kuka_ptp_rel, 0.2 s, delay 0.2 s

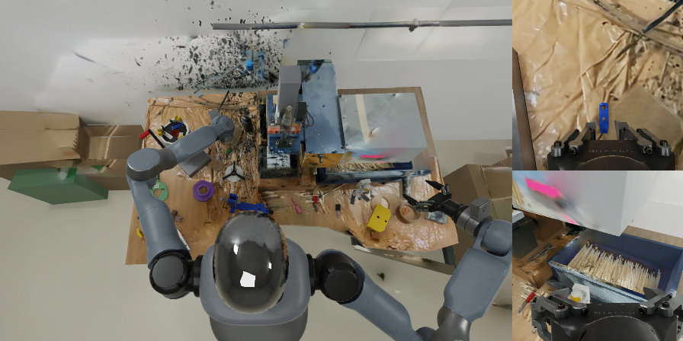R joints -120 39 108 93 37 -24 -76, 294 -572 282, 70 40 -60, 49 -87 -2, 103. L joints 159 65 -103 -68 -150 8 -61, 653 172 15, 35 16 -92, 43 -90 1, 27. Camera -16 -15 1283, 36 1 -93, -1 -100 -1

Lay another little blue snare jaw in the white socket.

L: PTP_REL {A1 0.12, A2 -0.01, A3 0.04, A4 -0.05, A5 0.08, A6 -0.11, A7 0.07}
L: GRIP(28.0)
